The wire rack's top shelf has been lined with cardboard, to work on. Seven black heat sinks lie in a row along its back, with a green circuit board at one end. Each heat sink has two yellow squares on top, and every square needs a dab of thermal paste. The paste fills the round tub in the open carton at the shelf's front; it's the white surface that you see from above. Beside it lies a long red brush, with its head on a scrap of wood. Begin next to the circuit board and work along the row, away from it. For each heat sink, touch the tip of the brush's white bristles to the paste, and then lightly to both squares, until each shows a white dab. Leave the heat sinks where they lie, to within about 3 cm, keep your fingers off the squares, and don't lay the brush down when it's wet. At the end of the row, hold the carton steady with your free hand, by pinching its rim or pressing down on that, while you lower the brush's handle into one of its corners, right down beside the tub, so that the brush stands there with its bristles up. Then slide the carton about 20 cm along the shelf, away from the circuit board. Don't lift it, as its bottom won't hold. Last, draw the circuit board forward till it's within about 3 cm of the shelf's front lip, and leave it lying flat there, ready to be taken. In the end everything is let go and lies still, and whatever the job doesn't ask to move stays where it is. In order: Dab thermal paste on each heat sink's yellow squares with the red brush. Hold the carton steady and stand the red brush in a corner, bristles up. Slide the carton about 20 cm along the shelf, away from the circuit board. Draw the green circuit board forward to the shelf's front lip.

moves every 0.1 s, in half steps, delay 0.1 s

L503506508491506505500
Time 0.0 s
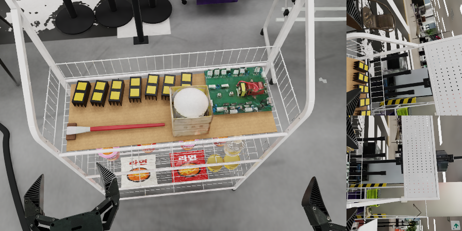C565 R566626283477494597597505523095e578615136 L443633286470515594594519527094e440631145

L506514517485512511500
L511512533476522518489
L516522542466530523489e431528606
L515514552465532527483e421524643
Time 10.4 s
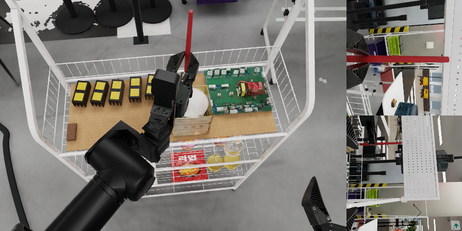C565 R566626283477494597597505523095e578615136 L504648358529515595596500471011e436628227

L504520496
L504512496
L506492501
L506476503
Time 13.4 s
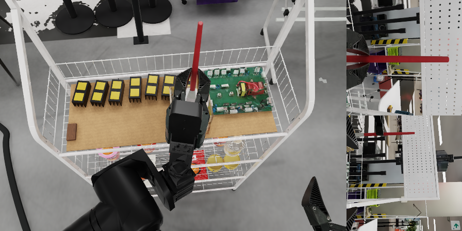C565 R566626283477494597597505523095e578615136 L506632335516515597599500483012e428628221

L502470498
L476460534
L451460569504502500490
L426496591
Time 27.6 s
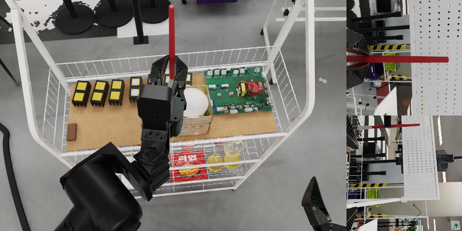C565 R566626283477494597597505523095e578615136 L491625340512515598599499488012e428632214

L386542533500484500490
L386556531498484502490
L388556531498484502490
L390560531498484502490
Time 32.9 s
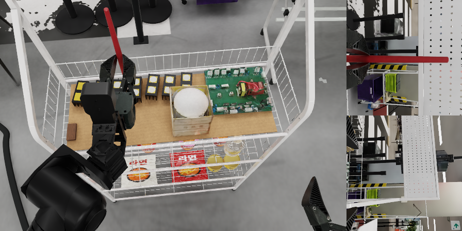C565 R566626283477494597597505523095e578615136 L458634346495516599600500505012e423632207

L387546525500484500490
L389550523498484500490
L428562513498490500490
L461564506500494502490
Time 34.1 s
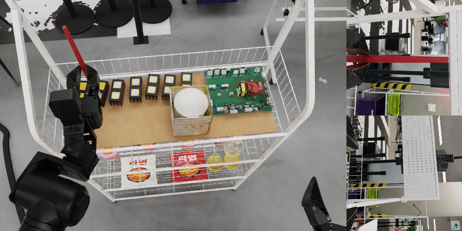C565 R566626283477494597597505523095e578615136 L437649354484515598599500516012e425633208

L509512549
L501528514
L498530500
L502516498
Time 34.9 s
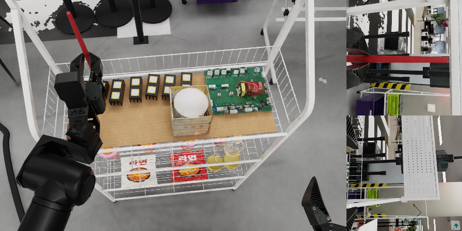C565 R566626283477494597597505523095e578615136 L440646359485516597599500515012e427632213

L587444471502514498490e508510485
L600452462502516498490
L611460457500516500490
L613456457500516500490
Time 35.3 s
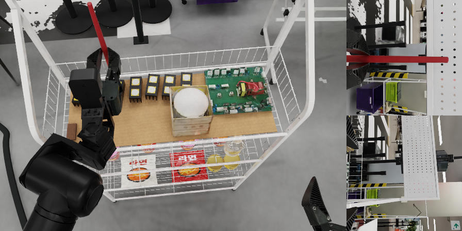C565 R566626283477494597597505523095e578615136 L456637354493516599600500507012e428633211

L615458457500518498490
L611456459500518498490
L613464457500518500490
L615466457500516500490
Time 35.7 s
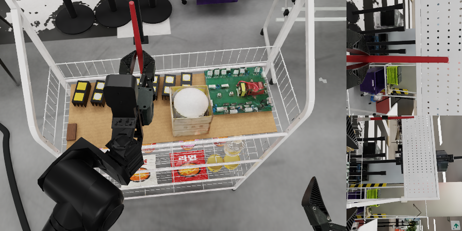C565 R566626283477494597597505523095e578615136 L481628344506516599600500494012e432634212

L617480458500516500490
L619488458502516498490
L588514467500512500490
L561534476500508500490
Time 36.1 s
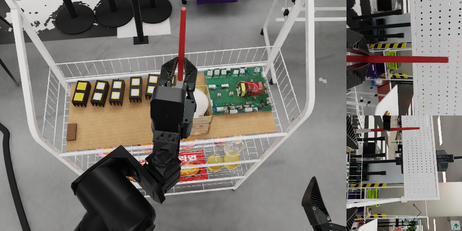C565 R566626283477494597597505523095e578615136 L503626336516515598599500484012e437636213

L527528489
L513516493
L502502498
hold
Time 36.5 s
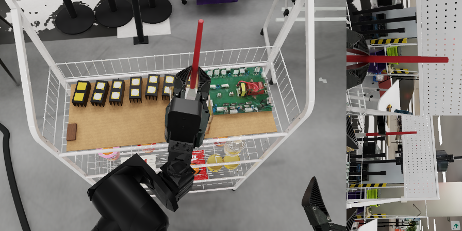C565 R566626283477494597597505523095e578615136 L506629335517515597599500483012e439637211

L502512498
L502522496
L500524496
L500514498
L500490500e488490515
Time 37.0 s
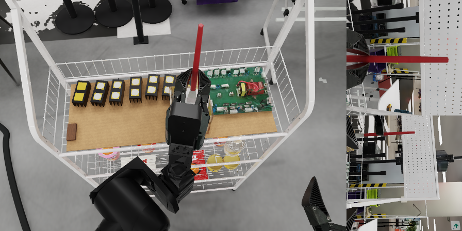C565 R566626283477494597597505523095e578615136 L507631334517515597599499483012e438637211

L500470500e487486525
L455462509500496502490
L410464517500492500490
L373488527502484500490
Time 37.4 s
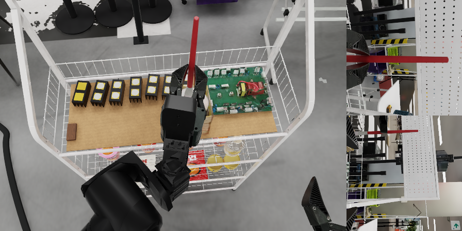C565 R566626283477494597597505523095e578615136 L498626336514516598599500485012e433635212

L365506526502480500490
L363530524498480502490
L363534526498480500490
L363540526498480500490
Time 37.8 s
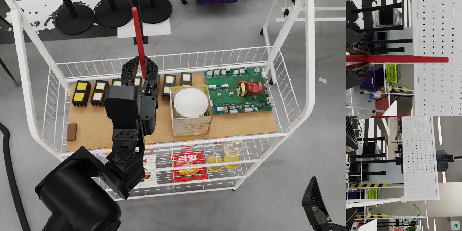C565 R566626283477494597597505523095e578615136 L470629342501515599600499499012e425633208

L363540524500480500490
L361540524500480500490e488500479
L361542524498480502490e493500485
L363542524498480500490
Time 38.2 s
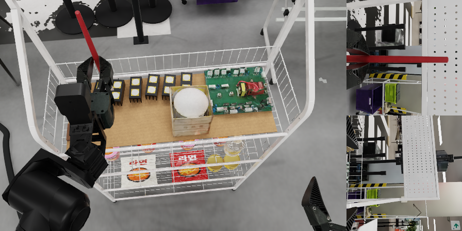C565 R566626283477494597597505523095e578615136 L443637347487516598599499513012e421632204

L365540524500480500490
L404556514498486502490
L447568509498492502490
L479556504
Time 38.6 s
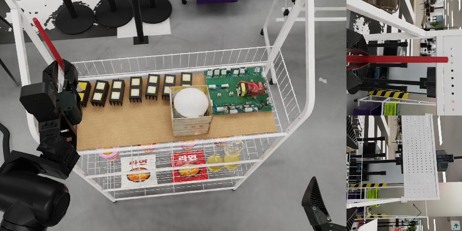C565 R566626283477494597597505523095e578615136 L424645350478515596598500522012e421632204

L496542500
L500520498
L502514498
L502492502
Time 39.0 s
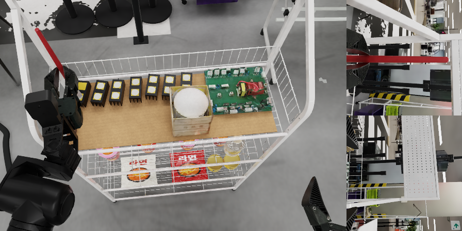C565 R566626283477494597597505523095e578615136 L422651351477515596597500523012e422633205

L502476504
L504478539
L505486573
L507512551
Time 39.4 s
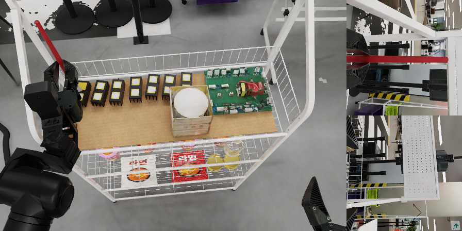C565 R566626283477494597597505523095e578615136 L423649358477516596597500523012e424632208

L500526516
L498526500
L500512500
L500488500
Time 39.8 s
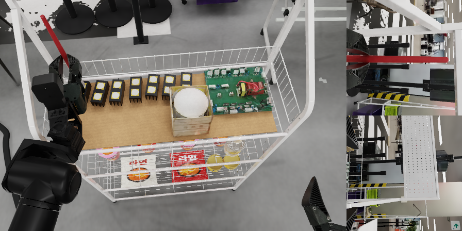C565 R566626283477494597597505523095e578615136 L423652360477515596597500523012e426632213

L500466500
L516444484501506512490
L531432469504510524490e471498471
L562454444502518542490e462496454
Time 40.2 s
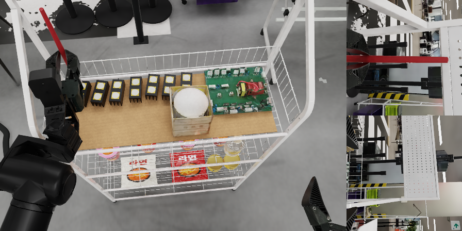C565 R566626283477494597597505523095e578615136 L426642357479514597598509520012e421630210

L580470426501524554490
L584480422498524556490
L584480426499522552490
L564484444500518538490
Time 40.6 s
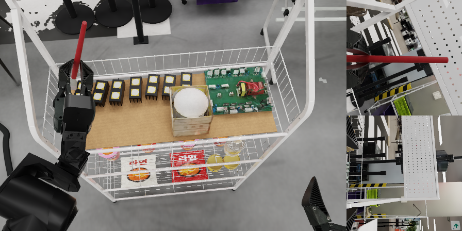C565 R566626283477494597597505523095e578615136 L439637344489508599590543507012e413627202

L544490462499512526490
L520498482499506514490
L509498495
hold
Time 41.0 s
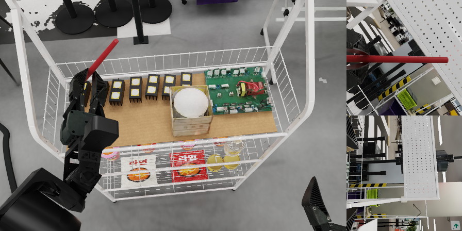C565 R566626283477494597597505523095e578615136 L447635337495507600582557500012e408624200

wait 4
R491506513494496495494 L508496499503502510490
R479510524489494493494 L516494500504504521490
R466508543483490488484e580526542 L528494499504508539490
R454516556478486484486e605540571 L536490498507510553490
